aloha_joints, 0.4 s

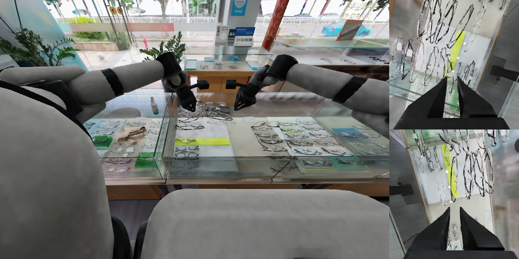R joints -57 49 -46 -104 9 46 -67, 560 -140 89, 13 33 -94, 98 -20 6, 20. L joints -63 41 -54 -102 26 57 -48, 551 73 87, 17 -35 -92, -95 -31 -6, 21. Torso joints 640. Base. Camera 62 61 439, 70 0 -71, 0 -100 0
[-1.108, 0.717, -0.949, -1.786, 0.456, 0.988, -0.842, 0.24, -0.988, 0.851, -0.810, -1.815, 0.153, 0.802, -1.168, 0.22, 0.640, 0.000, 0.000, 0.000]

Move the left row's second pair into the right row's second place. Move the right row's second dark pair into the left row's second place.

[-1.057, 0.771, -0.908, -1.846, 0.489, 1.029, -0.751, 0.25, -0.985, 0.764, -0.820, -1.816, 0.148, 0.922, -1.080, 0.23, 0.640, 0.000, 0.000, 0.001]
